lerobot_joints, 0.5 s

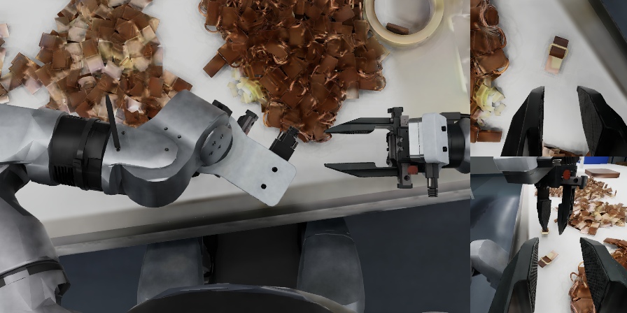R joints -25 -62 59 18 69 -45 73, 188 -97 103, 0 100 -3, 100 0 -1, 32. L joints -80 42 -80 -36 -14 64 -58, 183 15 58, -6 -19 -98, -84 54 -5, 25. Camera 133 -6 715, 8 3 -100, -1 -100 -3
{"right_j1.pos": -25.3, "right_j2.pos": -62.0, "right_j3.pos": 59.4, "right_j4.pos": 17.6, "right_j5.pos": 68.6, "right_j6.pos": -45.5, "right_j7.pos": 72.8, "right_grip.pos": 39, "left_j1.pos": -80.0, "left_j2.pos": 41.9, "left_j3.pos": -79.9, "left_j4.pos": -36.2, "left_j5.pos": -14.0, "left_j6.pos": 63.6, "left_j7.pos": -58.0, "left_grip.pos": 31}

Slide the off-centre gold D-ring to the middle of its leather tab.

{"right_j1.pos": -24.9, "right_j2.pos": -62.4, "right_j3.pos": 59.4, "right_j4.pos": 17.8, "right_j5.pos": 68.9, "right_j6.pos": -45.7, "right_j7.pos": 72.8, "right_grip.pos": 40, "left_j1.pos": -87.4, "left_j2.pos": 30.8, "left_j3.pos": -91.4, "left_j4.pos": -28.8, "left_j5.pos": -8.3, "left_j6.pos": 60.4, "left_j7.pos": -60.9, "left_grip.pos": 32}
